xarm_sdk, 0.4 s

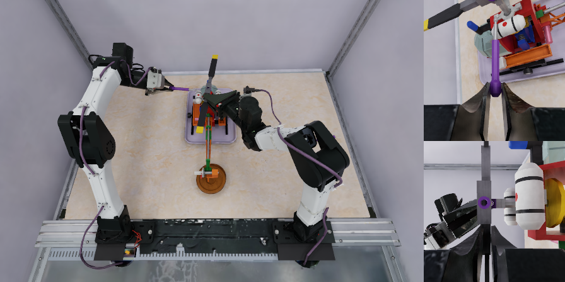R 435 15 207, 80 60 -2, -1 -2 -100, 10. L 479 154 212, 14 -89 -43, -85 11 -51, 14. Camera -114 -18 855, 49 2 -87, 0 -100 -2
right.set_servo_cartesian([434.5, 15.0, 207.5, -91.1, -0.6, -53.1])
right.set_gripper_position(97)
left.set_servo_cartesian([479.1, 154.3, 211.7, -130.1, -48.3, -138.6])
left.set_gripper_position(140)

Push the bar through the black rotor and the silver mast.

right.set_servo_cartesian([434.4, 12.9, 200.7, -91.4, -0.6, -53.2])
right.set_gripper_position(0)
left.set_servo_cartesian([478.9, 154.3, 211.5, -130.2, -48.4, -138.6])
left.set_gripper_position(0)
